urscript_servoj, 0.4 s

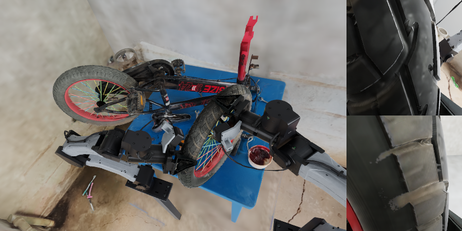R joints 51 72 61 8 -18 -89, 224 53 472, 35 94 -4, 4 3 100, 67. L joints -84 32 52 -47 -17 -32, 74 102 394, 39 -82 -43, -75 -55 36, 58. Camera -149 -37 960, 50 35 -79, 36 -92 -18
servoj([0.8987, 1.2587, 1.0622, 0.1470, -0.3176, -1.5565]) # right
rq_move(82) # right
servoj([-1.4582, 0.5528, 0.9015, -0.8126, -0.2993, -0.5600]) # left
rq_move(104) # left

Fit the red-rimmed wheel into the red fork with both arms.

servoj([0.9019, 1.2512, 1.0663, 0.2561, -0.3206, -1.5723]) # right
rq_move(187) # right
servoj([-1.4503, 0.5539, 0.8981, -0.8187, -0.2862, -0.5591]) # left
rq_move(187) # left
